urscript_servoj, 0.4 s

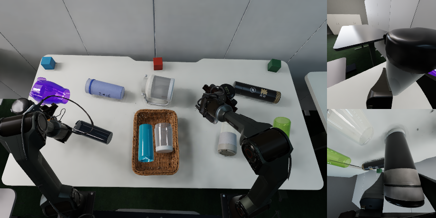R joints 25 110 -67 -64 50 -69, 435 -277 146, 52 -50 -69, 69 72 0, 77. L joints 15 120 -37 -48 -64 7, 345 553 105, 47 81 -34, 86 -50 -1, 65. Camera 5 1 923, 42 -2 -91, 1 -100 2
servoj([0.4436, 1.9241, -1.1626, -1.1227, 0.8718, -1.2043]) # right
rq_move(55) # right
servoj([0.2564, 2.1026, -0.6491, -0.8452, -1.1085, 0.1211]) # left
rq_move(87) # left

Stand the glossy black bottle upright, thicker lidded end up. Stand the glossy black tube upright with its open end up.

servoj([0.4426, 1.9303, -1.1518, -1.1095, 0.8596, -1.2022]) # right
rq_move(161) # right
servoj([0.2550, 2.1113, -0.6633, -0.8410, -1.0909, 0.1185]) # left
rq_move(194) # left
